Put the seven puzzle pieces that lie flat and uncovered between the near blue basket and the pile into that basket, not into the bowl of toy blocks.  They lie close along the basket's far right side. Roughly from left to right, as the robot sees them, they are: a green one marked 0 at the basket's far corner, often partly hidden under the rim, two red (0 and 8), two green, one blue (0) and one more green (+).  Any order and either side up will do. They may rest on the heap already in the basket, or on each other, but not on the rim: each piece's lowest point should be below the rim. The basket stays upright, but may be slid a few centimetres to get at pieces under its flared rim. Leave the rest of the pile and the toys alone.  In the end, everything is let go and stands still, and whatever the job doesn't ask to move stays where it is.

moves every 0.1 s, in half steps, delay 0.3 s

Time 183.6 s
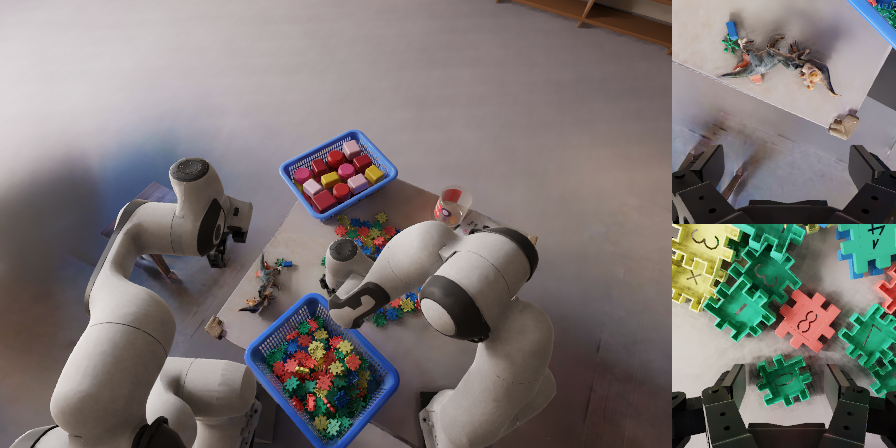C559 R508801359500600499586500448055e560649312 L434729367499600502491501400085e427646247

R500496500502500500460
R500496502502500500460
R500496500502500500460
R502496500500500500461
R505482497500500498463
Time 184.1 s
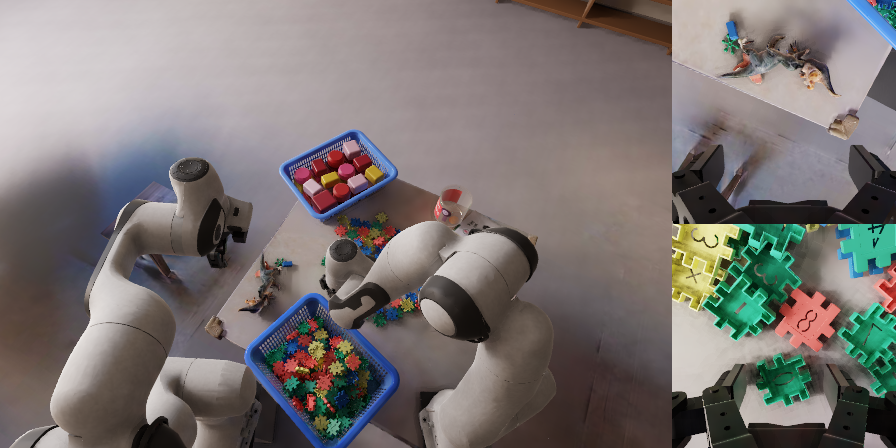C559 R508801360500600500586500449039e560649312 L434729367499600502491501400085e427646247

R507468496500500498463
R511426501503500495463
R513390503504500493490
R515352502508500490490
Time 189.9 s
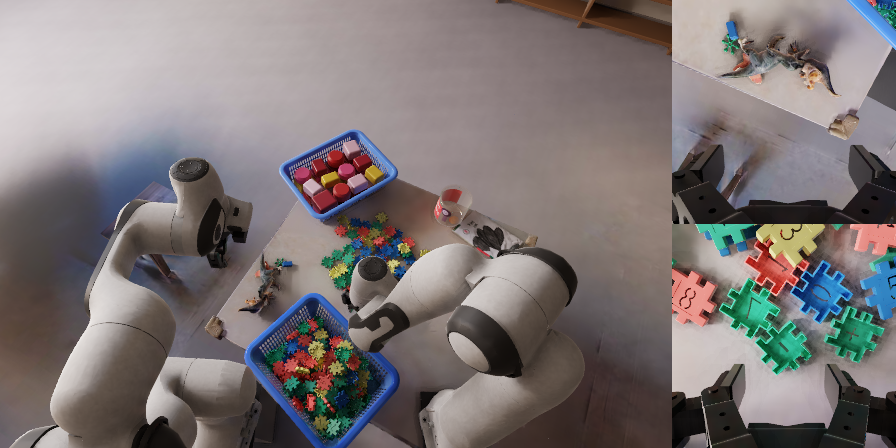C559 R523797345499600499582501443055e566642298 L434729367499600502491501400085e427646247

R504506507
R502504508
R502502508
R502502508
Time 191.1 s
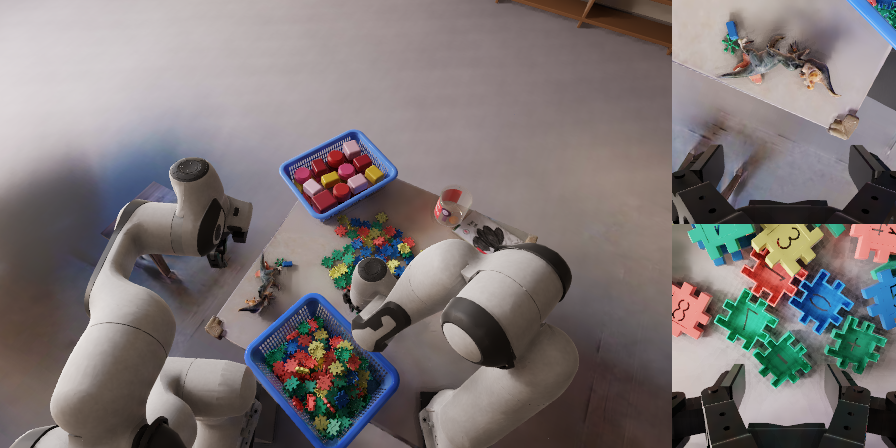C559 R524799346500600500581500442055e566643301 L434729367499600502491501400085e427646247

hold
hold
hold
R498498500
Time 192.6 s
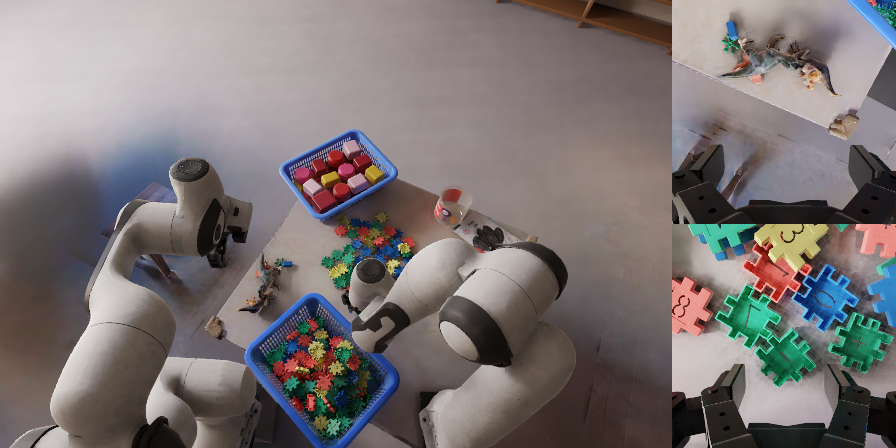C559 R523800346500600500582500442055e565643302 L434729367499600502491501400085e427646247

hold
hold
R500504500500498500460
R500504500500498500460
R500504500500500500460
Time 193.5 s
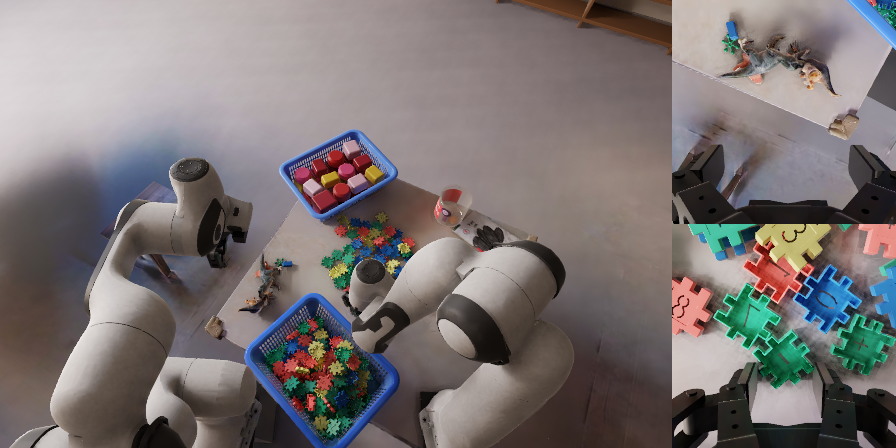C559 R523801346500600500582500443039e564644302 L434729367499600502491501400085e427646247

R511390503504500493490
R514348505506496490490
R515318502508494490490
R504324474507486494490
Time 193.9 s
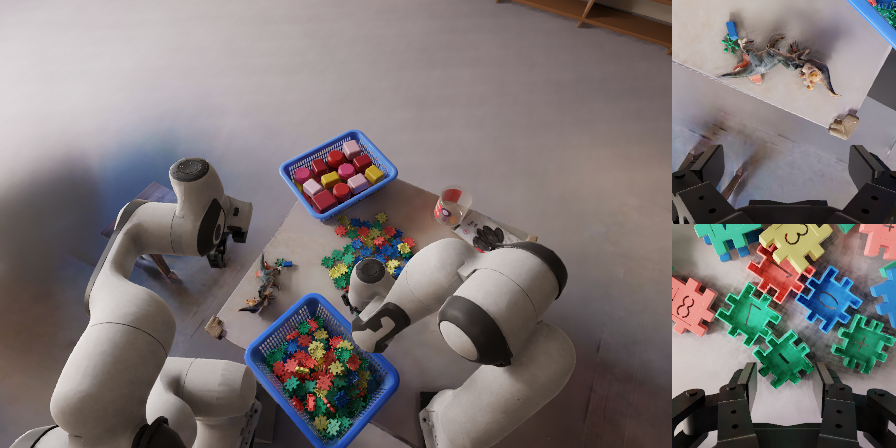C559 R523798347501600501582500443039e567642297 L434729367499600502491501400085e427646247

R492346444503478497490
R466394399499468502490
R450438366491460506490
R440474342487452507490
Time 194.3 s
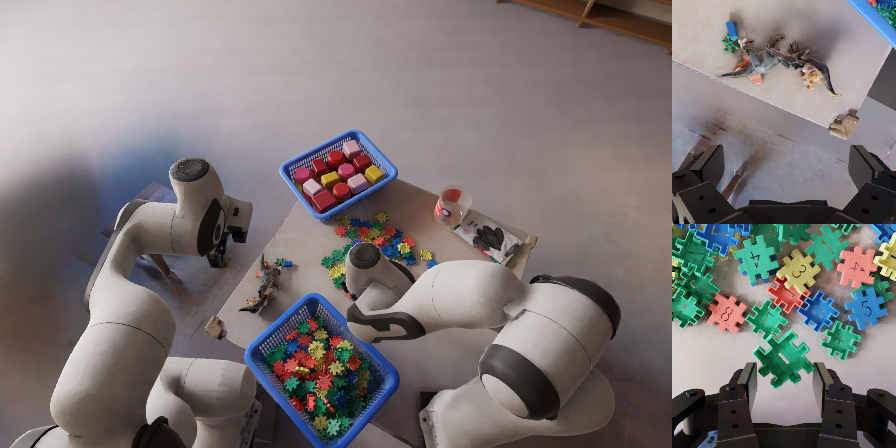C559 R522774349506600506585498447039e577637280 L434729367499600502491501400085e427646247

R438494334485446508490
R439510338487446505490
R441520346490448502490
R454542375492458502490
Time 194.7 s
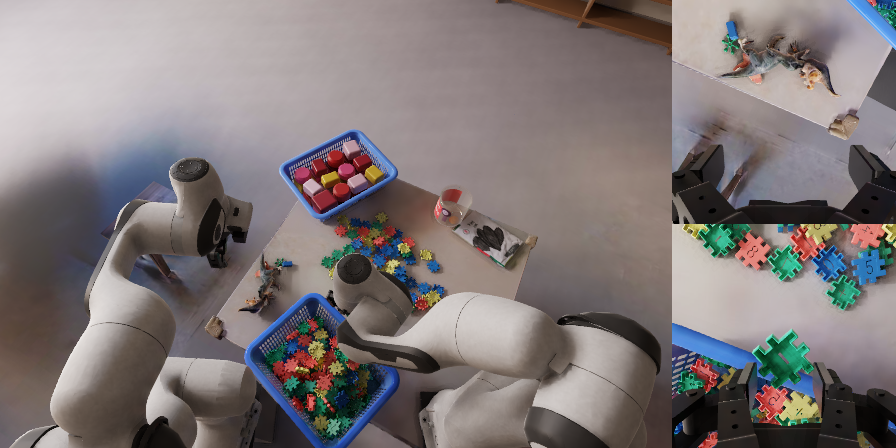C559 R511766331501600504594500466039e584637267 L434729367499600502491501400085e427646247

R465562404494466501490
R483572440494476501490
R495574464494484500490
R504554483494490500490
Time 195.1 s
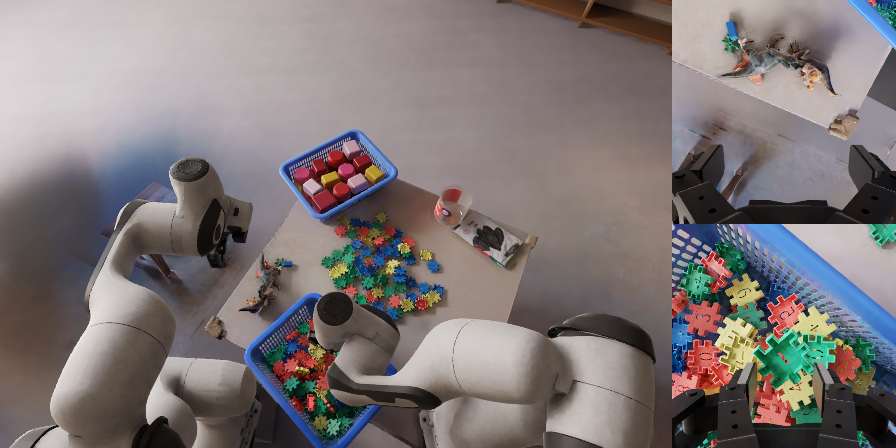C559 R501770311500600503599500488039e584637267 L434729367499600502491501400085e427646247

R506532492494492500490
R507512496496494501514
R508500500498494500512
R506496500498496500512
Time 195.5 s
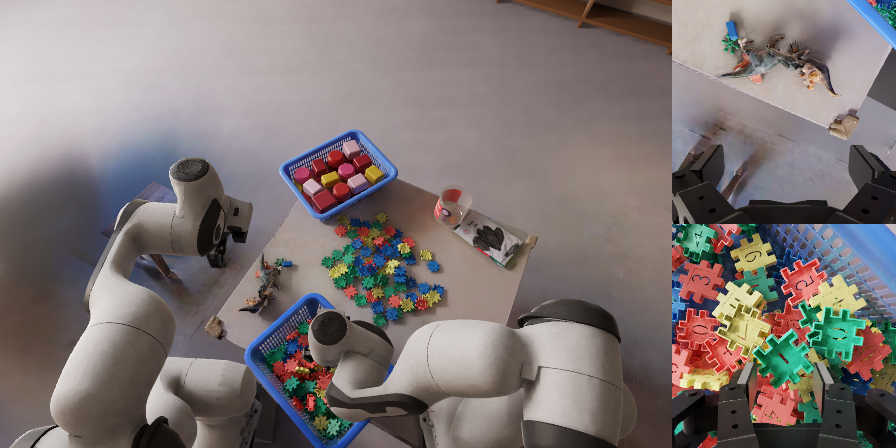C559 R499779307500600501600500493039e577637271 L434729367499600502491501400085e427646247

R506496500498496500508
R506496500
R506496500
R506496500
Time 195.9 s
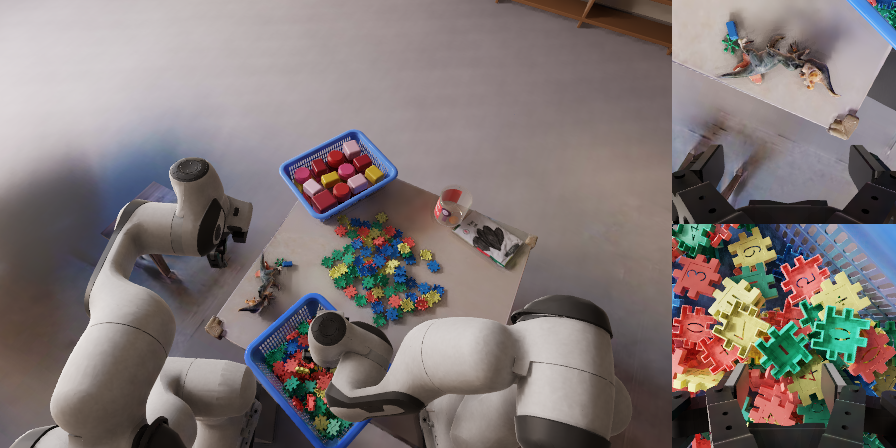C559 R499780306500600501600500495051e576637272 L434729367499600502491501400085e427646247

R506496499
R506496499
R505496497
R508498498
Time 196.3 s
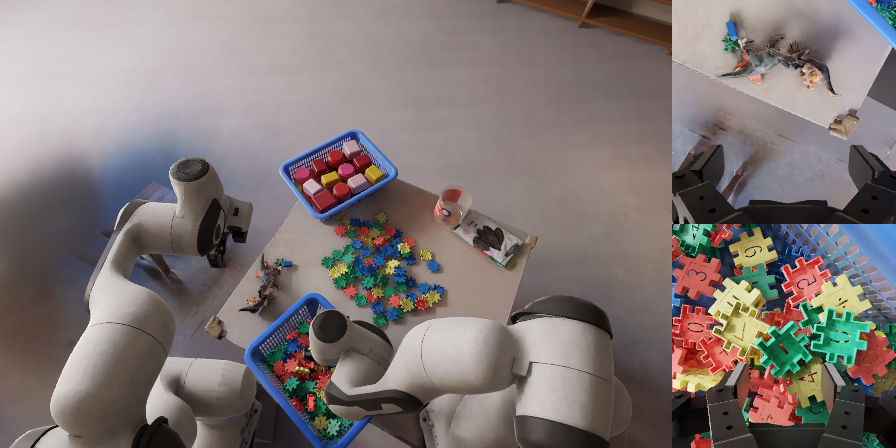C559 R499780307500600500600500496051e576637272 L434729367499600502491501400085e427646247

R508498498
R506500499
hold
hold
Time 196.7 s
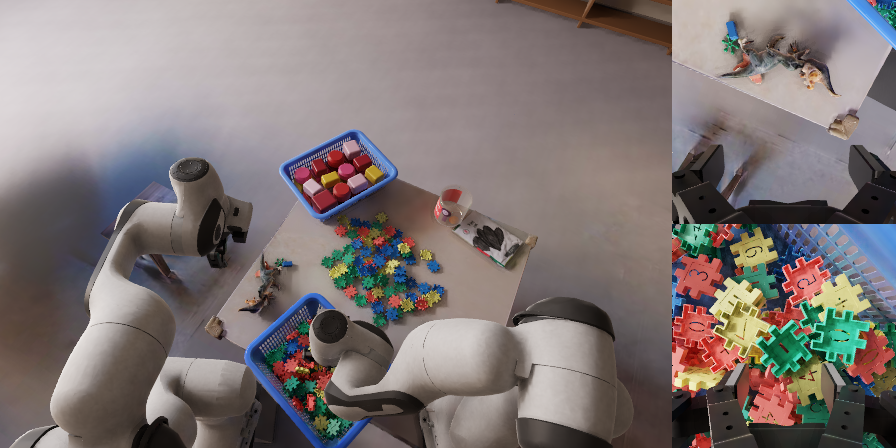C559 R500779307500600500600500496051e576637271 L434729367499600502491501400085e427646247

hold
hold
hold
R501486504
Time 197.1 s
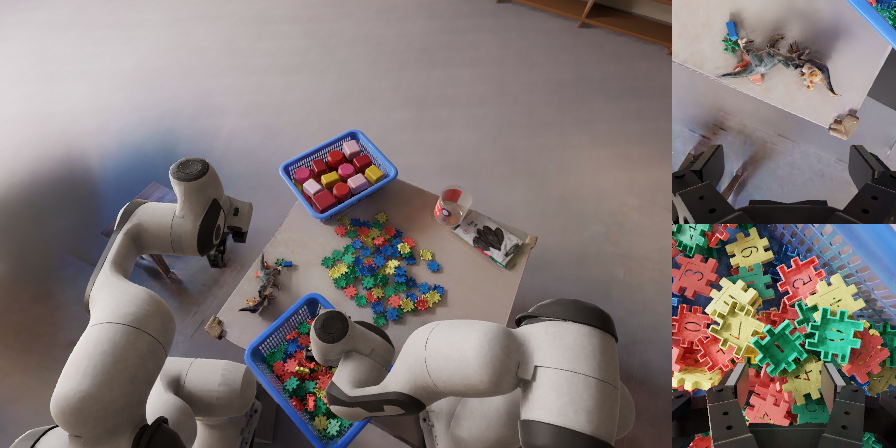C559 R500779307500600500600500495051e577637271 L434729367499600502491501400085e427646247

R502472510
R508450539500490502500
R513432569500482502500
R522438612500466502500
R530452643500454502500
R537474662502442500500
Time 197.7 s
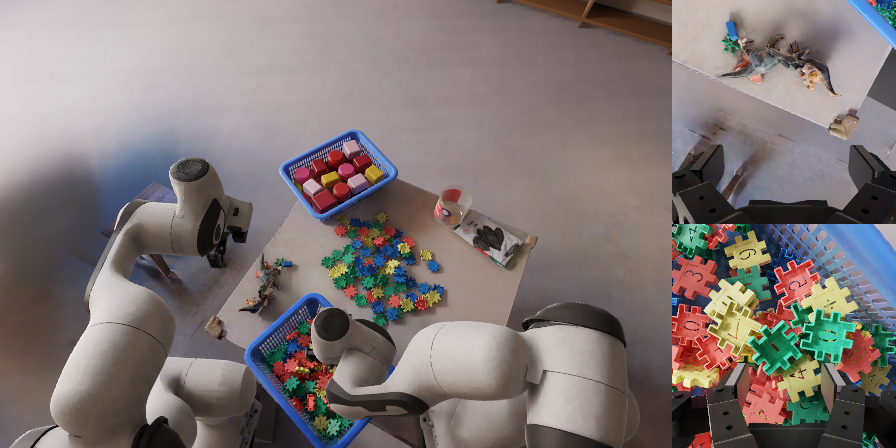C559 R502775309501600500600499500051e580637269 L434729367499600502491501400085e427646247

R541494671503436495500
R540506674502434493500
R533516673502434491500
R530538668500442492500
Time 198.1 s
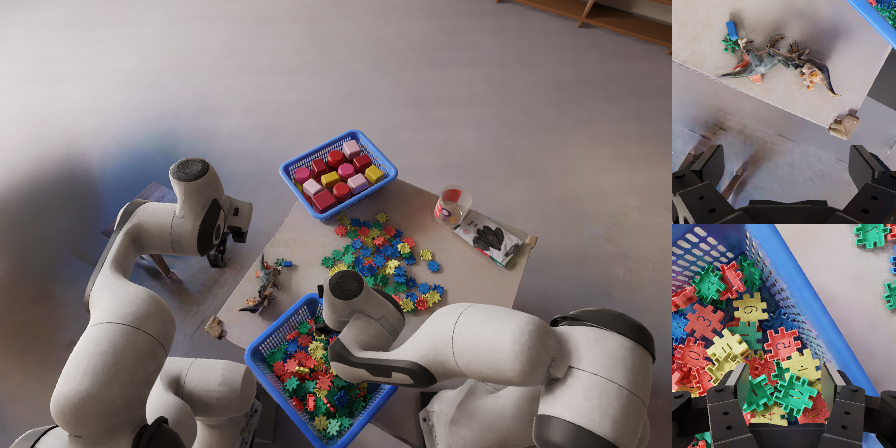C559 R507767330497600500596503526051e584637270 L434729367499600502491501400085e427646247

R527556664500452492500
R521592633500468492500
R512620606502482491500
R504634573502490493500
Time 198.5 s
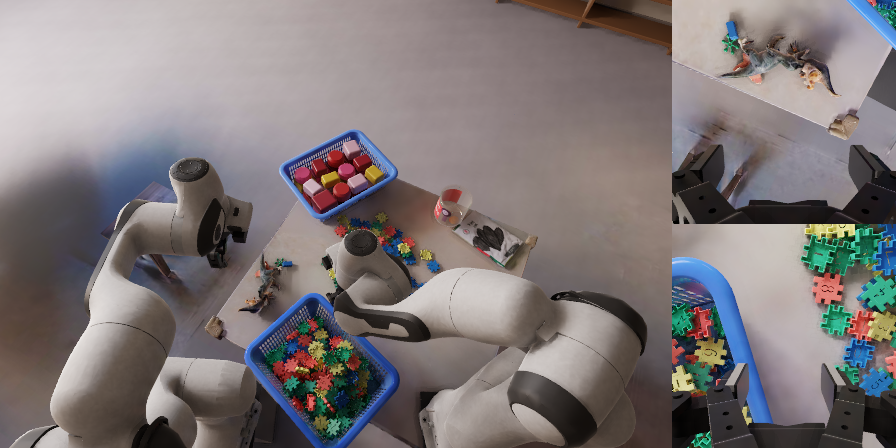C559 R514767352496600499584503554051e579637280 L434729367499600502491501400085e427646247

R499636552502494493500
R497614538503496495500
R498592533
R497566530
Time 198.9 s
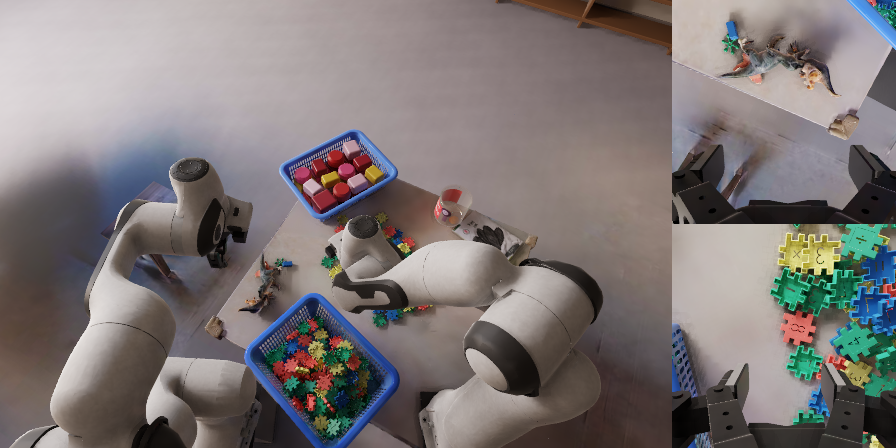C559 R516782362498600499581502559051e569640293 L434729367499600502491501400085e427646247

R497550528
R496534526
R496524524
R495520522
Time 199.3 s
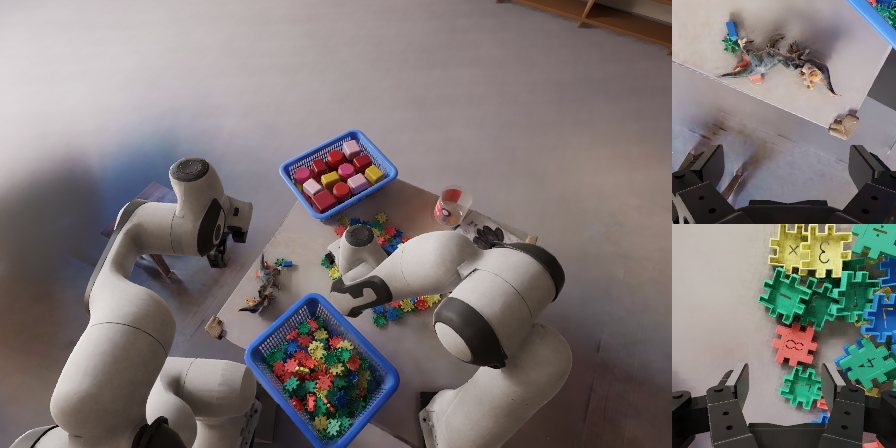C559 R516792363499600498581502559051e563644302 L434729367499600502491501400085e427646247

R497520521
R497520521
R497520521
R499520519
R500516515
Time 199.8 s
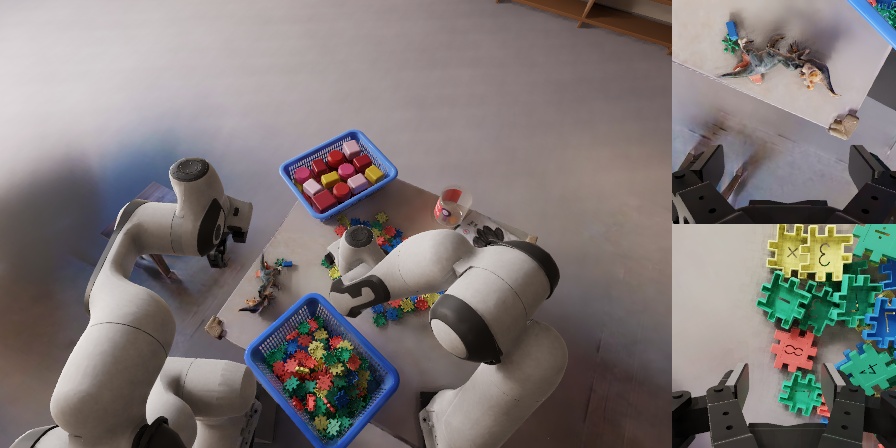C559 R516793364499600499581502559051e562645303 L434729367499600502491501400085e427646247

R500510508
R501504504
hold
R501494498
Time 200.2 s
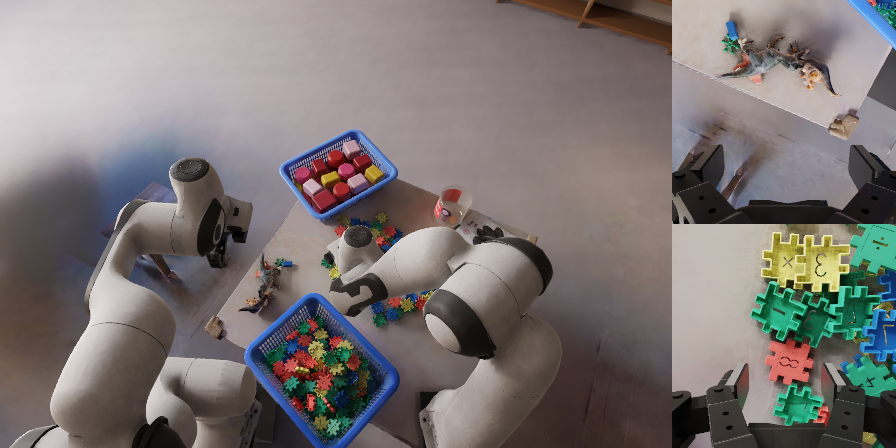C559 R515796366499600500580501560051e560646305 L434729367499600502491501400085e427646247

R501492498
R501492498
R501492498
R501492498
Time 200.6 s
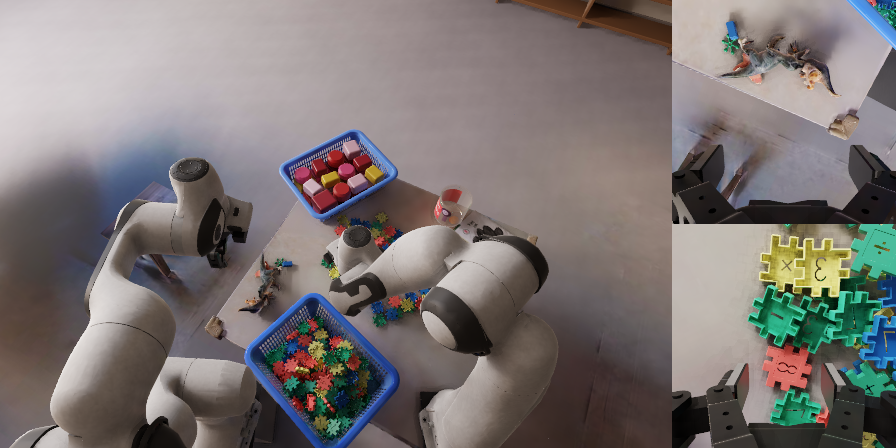C559 R515796366500600500579500561051e560646306 L434729367499600502491501400085e427646247

R501492498
R501494496
R503496495
R503498495
R504500493
R504500493
R504500493
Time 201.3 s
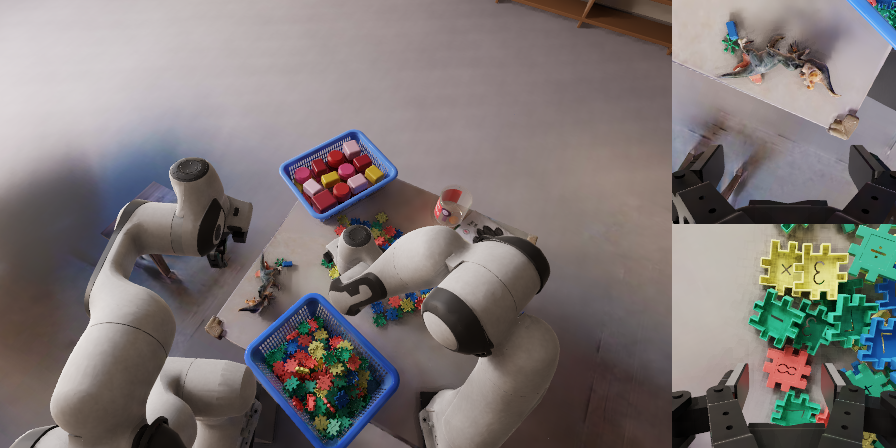C559 R515795367499600500580500560051e560646306 L434729367499600502491501400085e427646247

R503500495
hold
hold
hold
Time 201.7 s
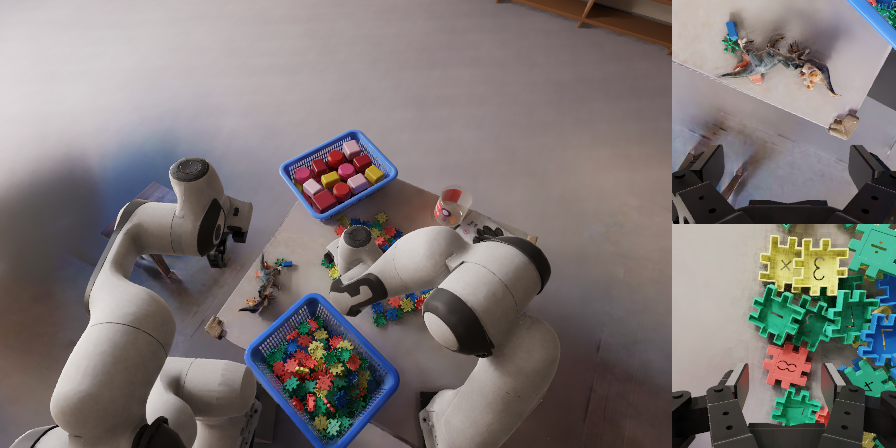C559 R516795366500600500580500560051e560646305 L434729367499600502491501400085e427646247

hold
R499506502
R499512502
R499518502
R499522502
R497526505
R497530505
R497530505
R496528507
R496526507
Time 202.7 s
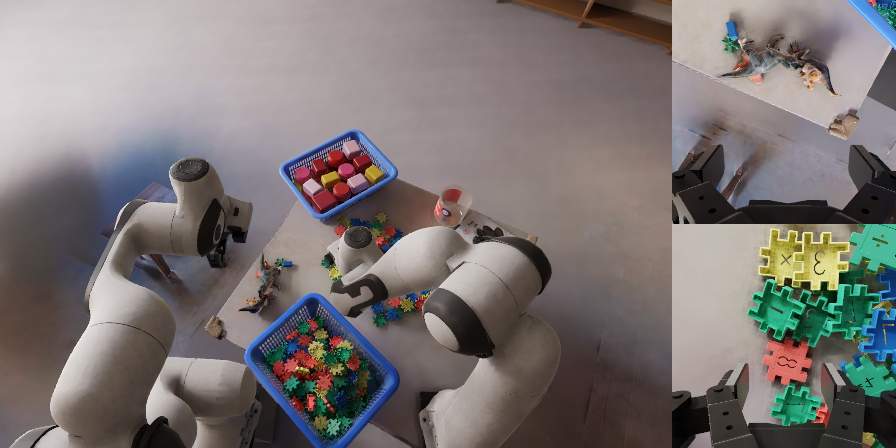C559 R516796365500600500580500560051e560646306 L434729367499600502491501400085e427646247

R494522510
R494520510
R494518510
R494518510
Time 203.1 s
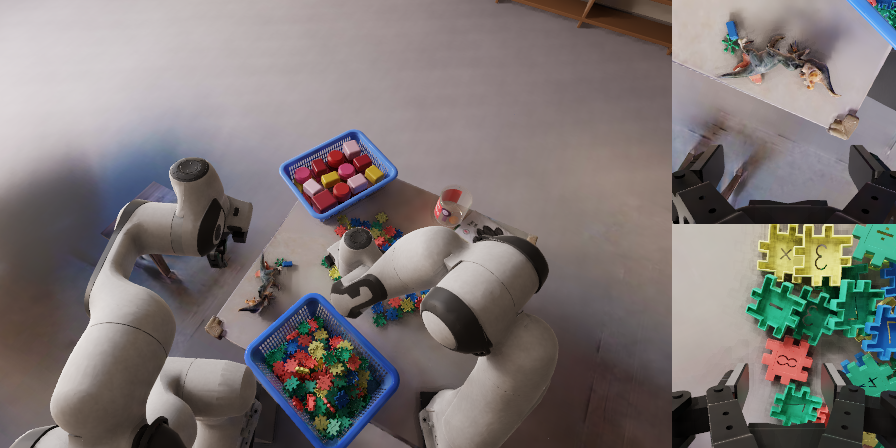C559 R517797365500600499580500560051e560647306 L434729367499600502491501400085e427646247

R494518508
R496514507
R495508505
R495500505
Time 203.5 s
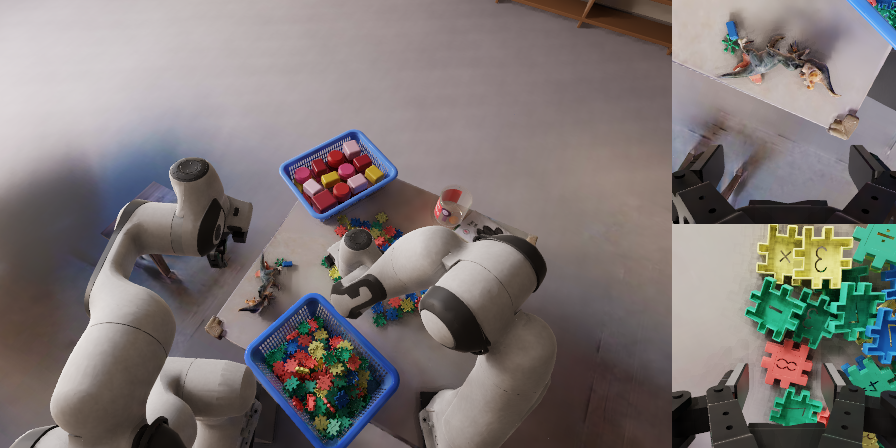C559 R516798365500600500580500560051e559647307 L434729367499600502491501400085e427646247

R495496505
R497494503
R498496500
hold
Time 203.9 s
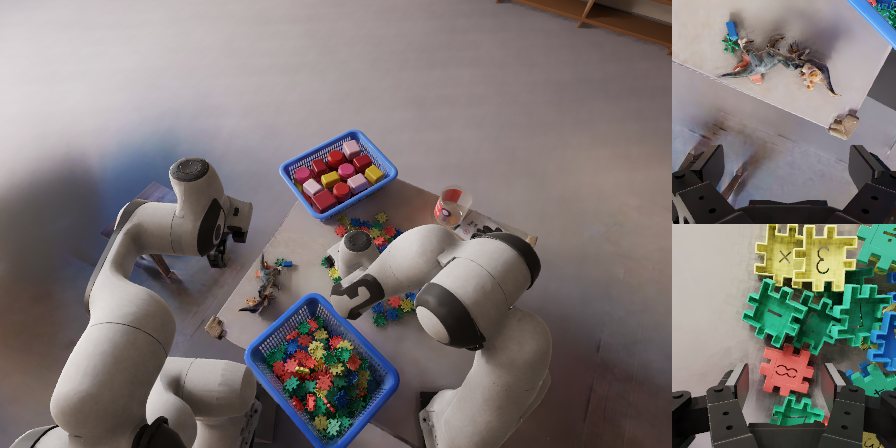C559 R516800366500600500580500560051e558648309 L434729367499600502491501400085e427646247

R503498497
R503498497
R503498497
R503498497
R503498497
R503498497
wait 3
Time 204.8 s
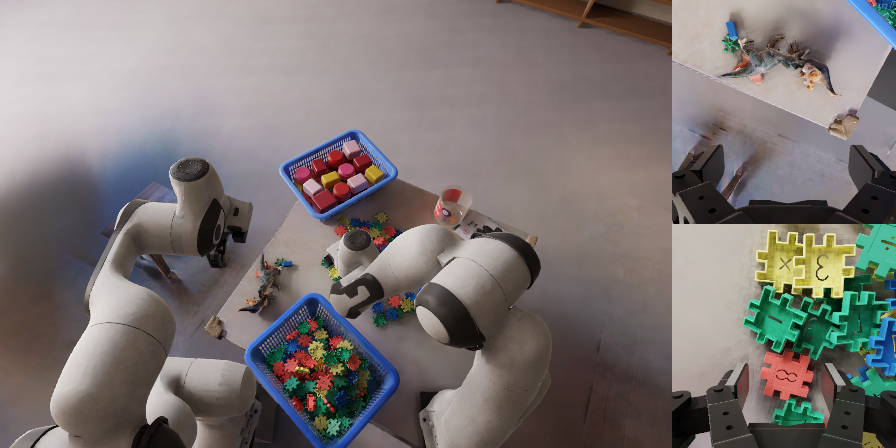C559 R516800366499600500580500560051e558648309 L434729367499600502491501400085e427646247

hold
R500500500
R500502500
R500504500
R500506500
R500508500
R500510500
R500510500
R500510498
R500510498
R500510498
R500510500
R500508500
R499506502
R497502503
R497500505
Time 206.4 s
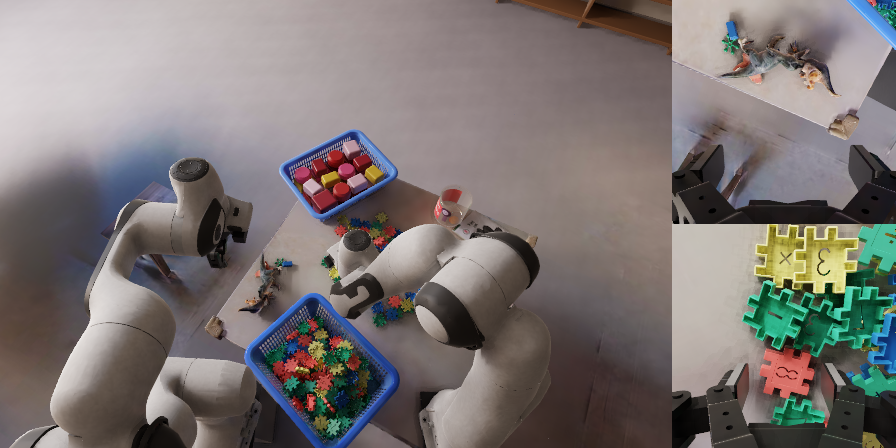C559 R516801366500600499580500560051e558649309 L434729367499600502491501400085e427646247

R497500505
hold
hold
hold
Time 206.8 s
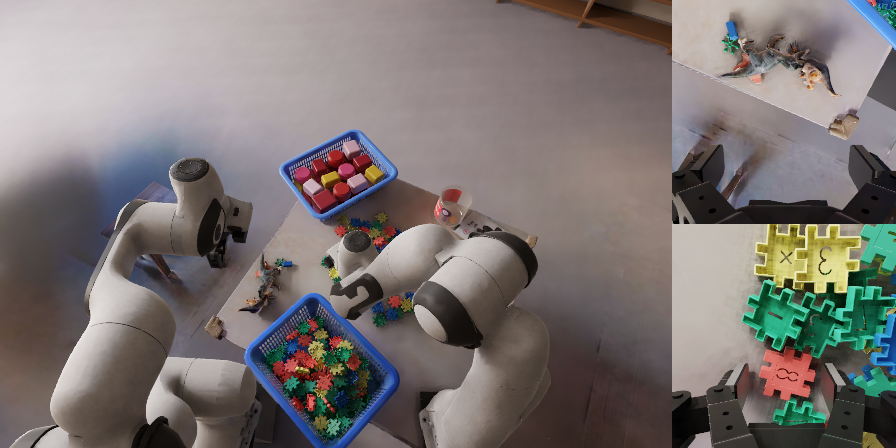C559 R516801366500600500580500560051e557649309 L434729367499600502491501400085e427646247

hold
R500500500500500498460
R500500500500500498460
R499500494500500498460
R498500490500500498464
